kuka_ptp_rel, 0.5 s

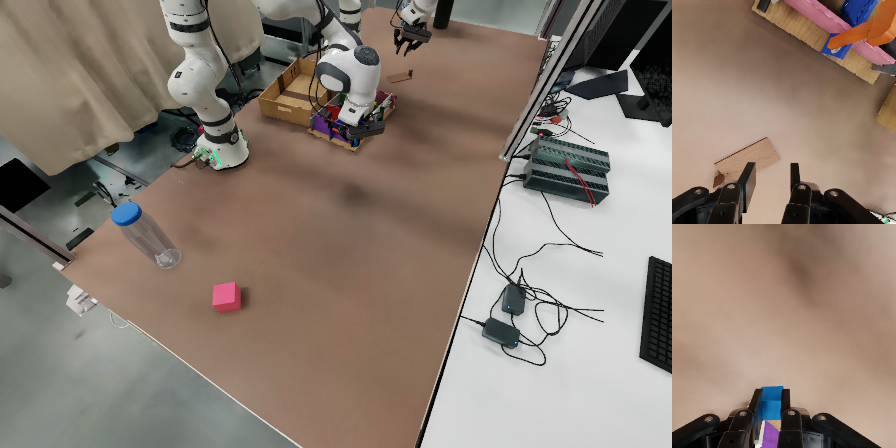R joints 15 9 1 -131 15 134 51, 469 -344 130, -15 15 -98, -71 -71 0, 19. L joints -32 14 -2 -112 -3 106 35, 409 243 193, -33 15 -93, -88 -41 25, 33. Camera 852 -1152 858, -30 50 -81, 88 48 -2

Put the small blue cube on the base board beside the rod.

R: PTP_REL {A1 8.49, A2 3.29, A3 5.91, A4 6.30, A5 -0.92, A6 -0.48, A7 16.14}
R: GRIP(0.5)
L: PTP_REL {A1 5.54, A2 -7.96, A3 2.38, A4 -13.34, A5 2.68, A6 12.69, A7 30.23}
L: GRIP(34.2)
